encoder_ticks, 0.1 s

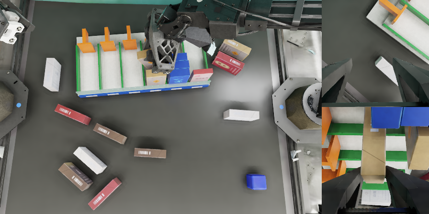R joints -18 17 6 10 46 151, 126 13 122, -1 38 -93, -99 -10 -4, 19. L joints 44 -43 46 -1 60 2, 161 298 216, 31 -32 -90, -73 -69 0, 42. Camera -137 -3 677, 21 -3 -98, 1 -100 4
1842,2237,2120,2158,2573,3762,19,2554,1564,2576,2035,2725,2070,42

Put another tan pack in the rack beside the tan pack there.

1846,2256,2115,2162,2558,3755,7,2554,1564,2576,2035,2725,2070,43
